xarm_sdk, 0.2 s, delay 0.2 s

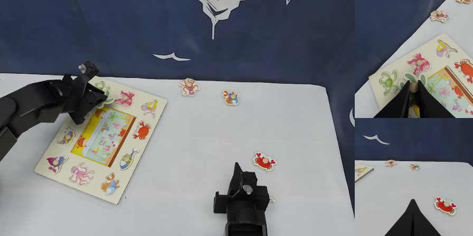R 335 -141 79, 97 0 -26, 0 -100 0, 0. L 514 177 67, 52 -54 -67, -78 -62 -9, 11. Camera 96 -21 747, 47 1 -88, 3 -100 0
right.set_servo_cartesian([334.9, -141.5, 78.5, 179.4, -75.1, 0.4])
right.set_gripper_position(0)
left.set_servo_cartesian([514.0, 177.4, 67.1, -172.0, -47.8, -57.0])
left.set_gripper_position(97)

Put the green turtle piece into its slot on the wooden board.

right.set_servo_cartesian([334.7, -141.3, 78.4, 179.2, -75.1, 0.5])
left.set_servo_cartesian([545.0, 245.8, 67.9, -168.4, -45.2, -50.5])
left.set_gripper_position(0)
